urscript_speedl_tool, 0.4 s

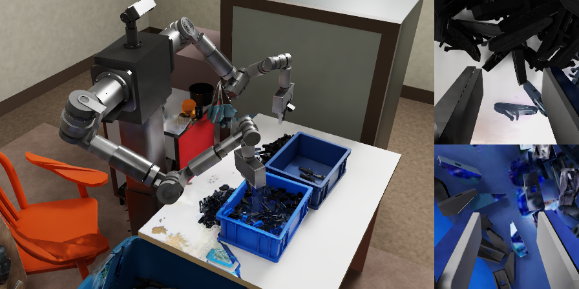R 131 1162 1385, 11 99 1, 45 -4 -89, 27. L 297 1149 1881, 1 100 0, -46 0 -89, 28. Camera 1332, 0 56 83, 100 0 0

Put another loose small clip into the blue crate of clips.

speedl(in_tool([-0.219, -0.157, -0.062, 0.04, -0.08, -0.21]), a=5) # right
rq_move(177) # right
speedl(in_tool([0.000, 0.000, 0.000, 0.00, 0.00, 0.00]), a=5) # left
rq_move(162) # left
